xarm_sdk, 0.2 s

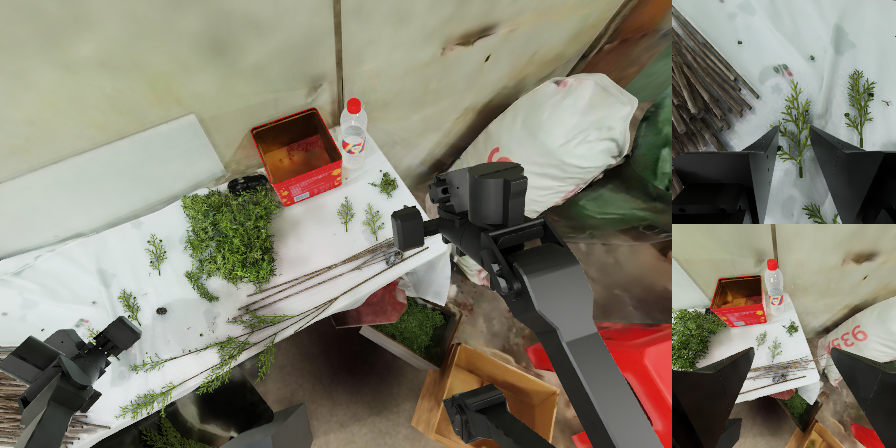R 354 -235 276, 74 -3 -67, -3 -100 1, 86. L 336 480 19, 48 28 -83, 50 -86 0, 31. Camera 149 -3 769, 40 -11 -91, -28 -96 0
right.set_servo_cartesian([354.5, -235.4, 276.3, 179.1, -47.7, -0.9])
right.set_gripper_position(850)
left.set_servo_cartesian([336.4, 480.3, 19.3, -179.8, -33.5, 30.2])
left.set_gripper_position(311)

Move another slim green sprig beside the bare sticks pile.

right.set_servo_cartesian([354.5, -235.4, 276.4, 179.1, -47.8, -0.9])
left.set_servo_cartesian([336.6, 480.9, 14.9, -179.8, -33.5, 30.0])
left.set_gripper_position(462)
